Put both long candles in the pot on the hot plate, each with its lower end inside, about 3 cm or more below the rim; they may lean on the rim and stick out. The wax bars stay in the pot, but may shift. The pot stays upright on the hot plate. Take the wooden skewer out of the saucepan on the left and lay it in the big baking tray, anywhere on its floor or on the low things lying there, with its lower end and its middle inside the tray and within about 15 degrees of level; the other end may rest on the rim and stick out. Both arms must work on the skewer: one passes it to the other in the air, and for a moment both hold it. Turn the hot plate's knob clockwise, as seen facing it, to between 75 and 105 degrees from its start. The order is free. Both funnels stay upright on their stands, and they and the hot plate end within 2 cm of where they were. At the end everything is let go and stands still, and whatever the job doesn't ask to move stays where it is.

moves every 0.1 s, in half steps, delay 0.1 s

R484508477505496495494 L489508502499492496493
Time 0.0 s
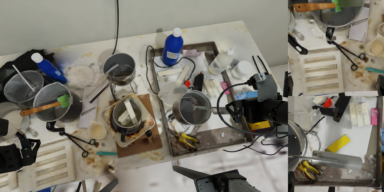C569 R581623291491590543598501519098 L410622259492588547598499519098

R469518451508492491494 L479516504498484489493
R458522431512488488500 L470524507497478485500
R474504446514494490500 L476522508497482485500
R478504453516498489492 L480522510497482483492
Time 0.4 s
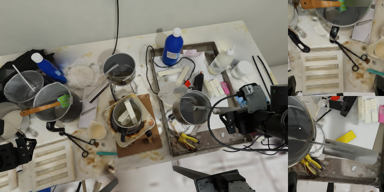C569 R575627283490589544596497528093 L406624259491589545596497526092

R474514456514500488492 L480520510499480482492
R462528442513496486500 L475524512500474480500
R480514457512502490500 L482518509499480484500
R484514464516506489493 L482522511499480482493
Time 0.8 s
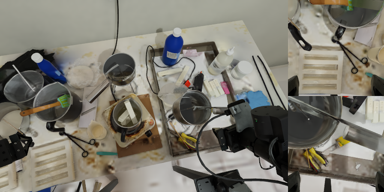C569 R567630273491587548593490536086 L402628260492590542593491536085

R480522468519508487493 L478524510499478482493
R465534459519502485500 L471526511498474479500
R466536465525504488494 L471530513496474477491
R470536476528510491494 L471530513496472477491
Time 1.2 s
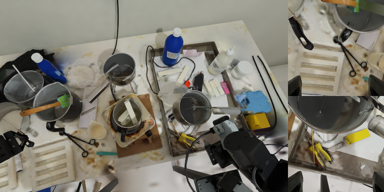C569 R559636265492585552588481544078 L397631261494592540587486547076

R469540482528512491500 L469526512498472477495
R463538493532510494493 L469522512500472480491
R459540500534510494494 L469520514500472480491
R455546504534506494500 L468518516500472480495
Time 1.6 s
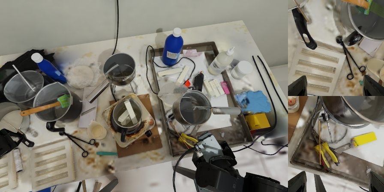C569 R552645258494580560583471547070 L392637262498594535578480559064

R468526508529508499500 L477510514501480484500
R464524509528506501494 L477510514501480484491
R455524510530502504494 L475510512501478484491
R446540504531496498500 L469516512499474482495
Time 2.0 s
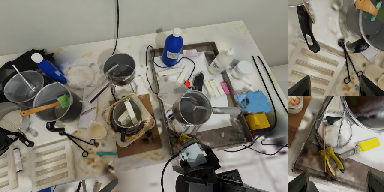C569 R544653257497574567581462545065 L387641264501594533569476568055

R458528506525498499500 L478512510499480485500
R455524510524498503492 L477514512499480484491
R447524510524496503492 L475512512499478484491
R438538506525494499500 L467518512499474482500
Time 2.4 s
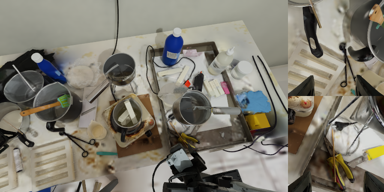C569 R537661256496568573577456546058 L382644265503595532560473575047

R452528507521496498500 L476514508499478484500
R449524511518496499492 L478516508499478484492
R442524513518494501492 L476514510499478482492
R433536512519492496500 L468518510497474481500
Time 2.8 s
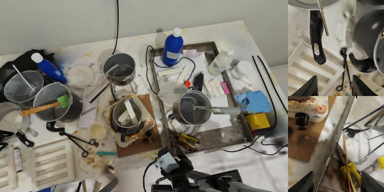C569 R528669256495565576575452546051 L377648266506595531550471582039

R447524510517492497500 L477516506497478483500
R443520510515492499493 L481518504497478481492
R441514513514492501493 L483514505497478481492
R439520513515492497500 L478514506497478481495
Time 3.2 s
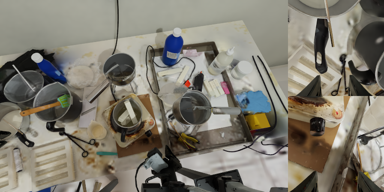C569 R520677257494562578571448547044 L372651268508595530539469587031

R442516513515492499500 L483516503497480481500
R457500512514494501500 L494512499497484483500
R470494519512496502500 L500512500498488487500
R477494524512498500500 L504512503498492489500
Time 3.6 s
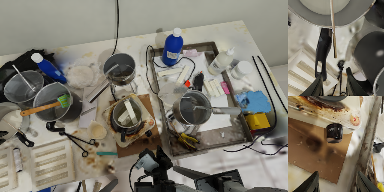C569 R513682257491561579568446550043 L368654269509595530530468590029

R483498527510500500500 L505518505498494489500
R489500528511502498500 L505522505498494489500
R491500525511500498500 L505524505498494489500
R492500523509500498500 L507524503498496489500
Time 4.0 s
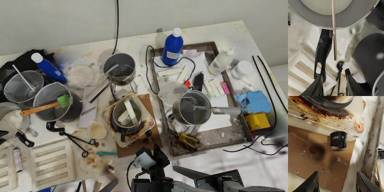C569 R510684259490560579568447550043 L367655269510595530527468591029

R494502523509500496500 L509526504498496489500
R500506522509502494500 L509526504498496489500
R503504517507502493500 L509522504498496489500
R504500513507502495500 L508516501498498489500
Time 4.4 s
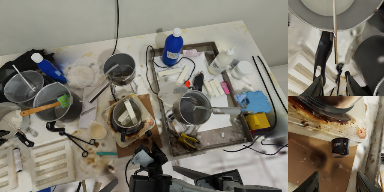C569 R508685261489560580568446550043 L367657270510595530525468591029

R506496511507502495500 L510514500498498489500
R506496509507502495500 L510512500498498491500
R508496510507502495500 L512510500498500491500
R508496510507502495500 L511510498498500491500
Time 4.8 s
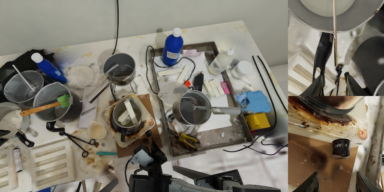C569 R508685262489559580568446550043 L367658270510595531525468591029

R508496510507502495500 L509510498498500491500
R507498507507502497500 L509506498497500493500
R506500503 L507502497
L505498497
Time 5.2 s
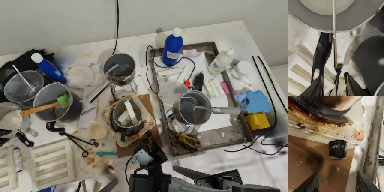C569 R508685263490557581568444548043 L367660270512594530524467591029

L503498496
hold
hold
hold
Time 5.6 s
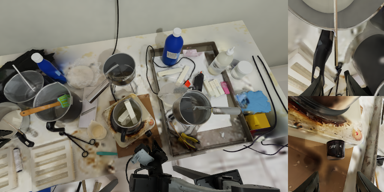C569 R509685263491557582568443547043 L368660270514595530524468592029

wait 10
R496514522 L502520509
R492530541498498500500 L509542516
R488538553 L510558520
R482538552498494500500 L512560523
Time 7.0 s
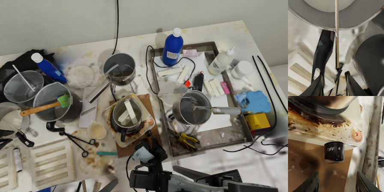C569 R510687267493556582568443545043 L369663270515595529523468592029

R473528538497490504500 L504548523
R472522529497490504500 L498542520
R474514519497490504500 L497534514
R477512514495492503500 L498530512
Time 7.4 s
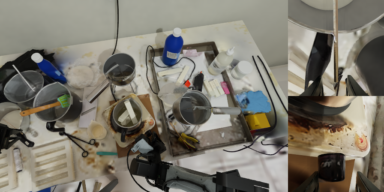C569 R509692274493556583568442545043 L370669273515595529523468592029

R482508509495492503500 L500526508
R485508505496494501500 L501522504
R487506502496494501500 L502520500
R490506500496494501500 L504520499
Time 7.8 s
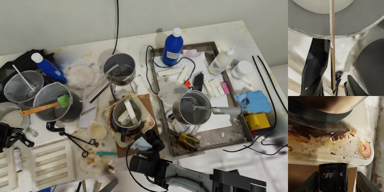C569 R508693276491556583568442546043 L370670274513594531524467591029

R490504500496494501495 L504520499498500500495
R490504498496496501495 L504520499498500500495
R492502499496496501495 L502514498498500500495
R494502499498498500495 L500506502500500500495
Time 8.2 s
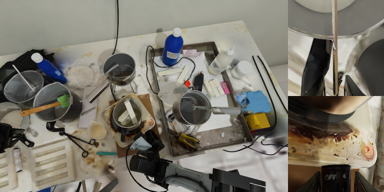C569 R507693276490556582567443547038 L371672274514594530523467592024

R496500499498498500495 L498504500500500500495
R498498502500500500495 L500504500498500500495
R496498501500500500495 L500502498498500500495
R496498499500500502495 L500502498498500500495
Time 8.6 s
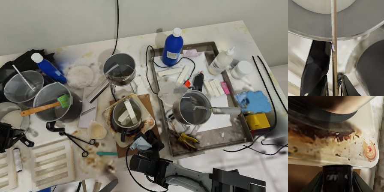C569 R507694276490557581567443548032 L370673274514594530523467592017

R496498499500500502495 L500500498498500500495
R496498499500500502495 L500498498500500500495
R496498499500500502508 L500498498500500500495
R496498499 L500498500500500500495
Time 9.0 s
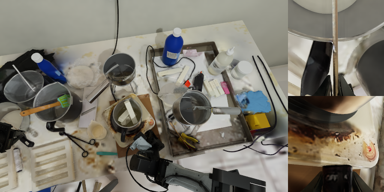C569 R507694276490557581567443548032 L370673274514594530523468592009

R496498499 L500498500500500500495
R496498499
R496498499
R496498499
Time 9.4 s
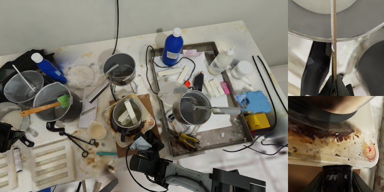C569 R507694276490557581567443548032 L370673274514594530523468592004

R496498499 L498498500500500500508
R496498499491500515500 L498490500
R496498499483500527500 L500480500
R496498499474500538500 L500470500
R496498499469500545500 L500466500
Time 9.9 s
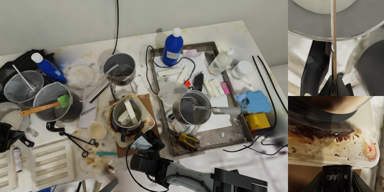C569 R507694276487559579569448550032 L370672275513594530523468592004

R496498499467500547500 L505462497
R496498499467500547500 L507460493
R496498497469500547500 L512456492
R498498500469500547500 L512452492
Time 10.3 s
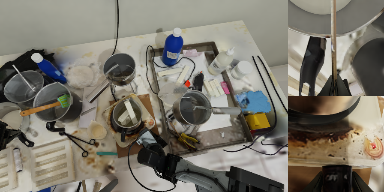C569 R507693275474567569578472556032 L370667275513594530524467591004

R498498500469500547500 L511462494
R498498500469500547500 L509474494
R498498500469502547500 L509484494
R500498500469502545500 L507486495
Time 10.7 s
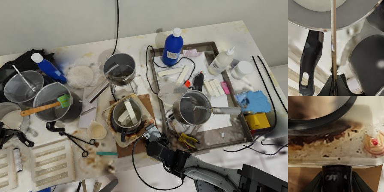C569 R506693275458570558581500559032 L370663274514594530523468592004

R500498500480502533500 L505486497
R500498500488502522500 L504486499
R502498500494502511514 L502486500
R502498500497502507512 L500486500
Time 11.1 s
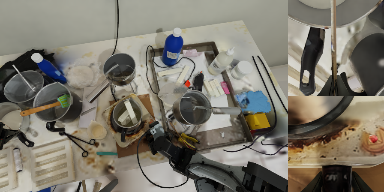C569 R506692275448569551580517558034 L371663274515595529523468592004

R502498500497502506507 L500488500
L500492498
L500492498
L500492500
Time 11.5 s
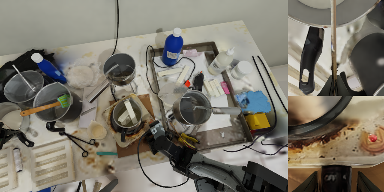C569 R506693275447568550580520557044 L371662274514595529523468592004

R510484492 L500494500
R520470481
R525462474
R527462475
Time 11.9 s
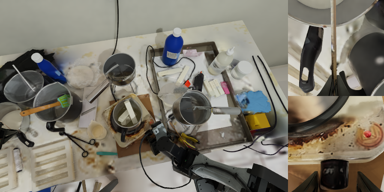C569 R508690274446567551580522556044 L371661274514594530523468592004

R519484477509500483500
R514504482517502467500
R509512487523502455500
R504504501529504453500
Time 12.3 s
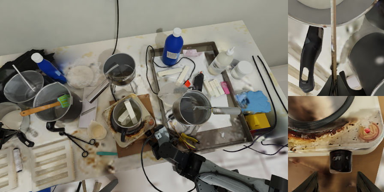C569 R509687270448567552580517558044 L371661274514594530523468592004

R502498509534504451500
R506498509536504450500
R511500508536504448500
R511498508536506448500
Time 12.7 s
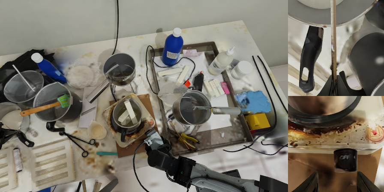C569 R507688269461569561580494559044 L371661274514594530523468592004

R511498508536504448500
R511496508538504448500
R513496509538504448500
R513494507539504446500
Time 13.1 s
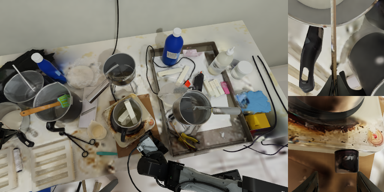C569 R506689268474566570577470556044 L371661274514594530523468592004

R512494514530504459500
R512496523522502472500
R514502531516502481500
R508506534513502484500
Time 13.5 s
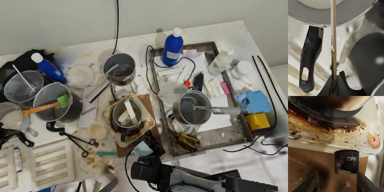C569 R506691269484562577571453553044 L371661274514594530523468592004

R507506530510502488500
R503506525510500490500
R502502523510500492500
R502504521508500491500
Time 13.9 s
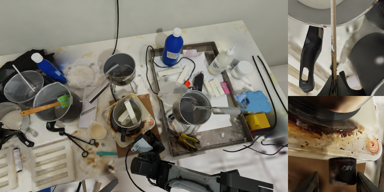C569 R506692273485561578571451551044 L371661274514594530523468592004

R505506517506500489500
R506506513506500489500
R506504509506500489500
R505504507506500491500
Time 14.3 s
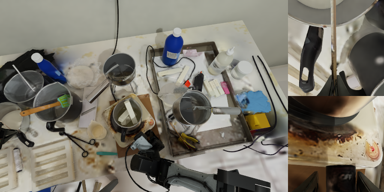C569 R506693275485560579571450551044 L371661274514594530523468592004

R507502505504500491495
R507502505504500491495
R509502506504500491495
R507504503504500491495
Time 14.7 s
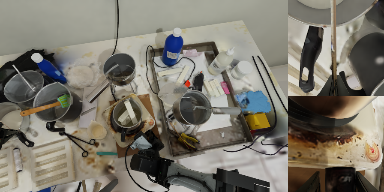C569 R506693275485559579571450550039 L371661274514594530523468592004

R506504501504500491495
R504504501501500492495
R502502500501500496495
R500500498498500498495
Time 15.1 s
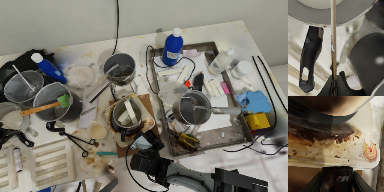C569 R507693276488558580569447549034 L371661274514594530523468592004

R498500498498498498495
R498500498498498498495
R498500498500500500508
R498500500492500511500
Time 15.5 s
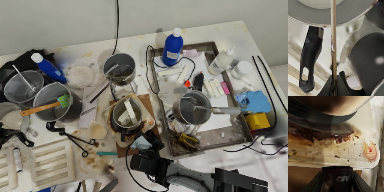C569 R507693276488558580569447549033 L371661274514594530523468592004

R500500500483500523500
R498500498475498536500
R498500498469498545500
R498500498467498547500
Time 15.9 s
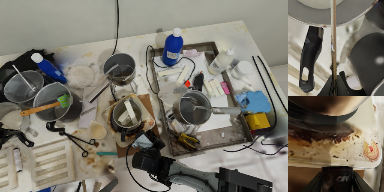C569 R506693276483562577573456552033 L371661274514594530523468592004

R498500498469500545500
R498500498469500545500
R500500498469500547500
R500500498469500547500
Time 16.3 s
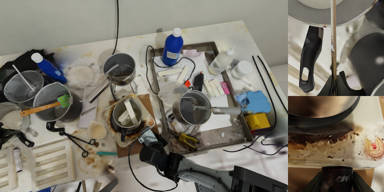C569 R506693275470568567579480557033 L371661274514594530523468592004

R500500498469500547500
R500500498469500545500
R500500498469502545500
R500500498477502534500
